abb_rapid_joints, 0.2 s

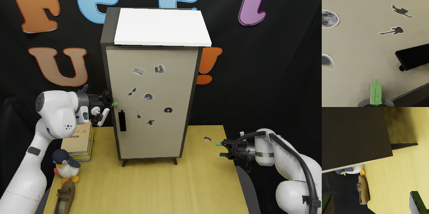R joints 38 -6 -49 -141 78 120 -40, 524 -224 281, 37 83 -42, -16 -39 -91, 91. L joints -70 -57 54 -111 10 123 132, 542 336 639, 52 -67 -52, -32 41 -85, 0. Camera -246 191 1418, 70 -6 -71, -4 -100 4
T_ROB_R: MoveAbsJ [37.8,-5.8,-48.7,-140.8,78.1,120.0,-39.7], vmax, fine, tool0;
T_ROB_R: g_MoveTo 90.8;
T_ROB_L: MoveAbsJ [-70.1,-56.6,53.8,-110.7,9.7,122.8,131.7], vmax, fine, tool0;
T_ROB_L: g_MoveTo 0.0;

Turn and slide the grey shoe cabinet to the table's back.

T_ROB_R: g_MoveTo 90.7;
T_ROB_L: MoveAbsJ [-75.8,-55.2,58.2,-107.3,9.6,125.5,134.8], vmax, fine, tool0;
T_ROB_L: g_MoveTo 0.4;
